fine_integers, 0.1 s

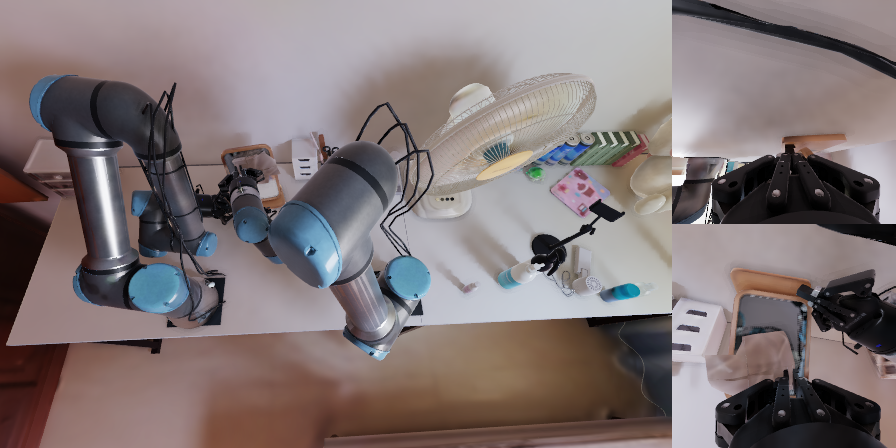R 360 153 172, 84 29 -46, -32 95 0, 9. L 311 167 23, 19 -84 -51, 98 22 1, 0. Camera -187 -97 950, 42 -4 -91, -5 -100 2
36033,15273,17197,-3354,20274,2086,923,31053,16680,2292,13849,17248,-7771,25

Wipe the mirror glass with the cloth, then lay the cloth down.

36456,13325,17287,-2976,20234,1830,13,31059,16776,2076,13841,17343,-7778,14
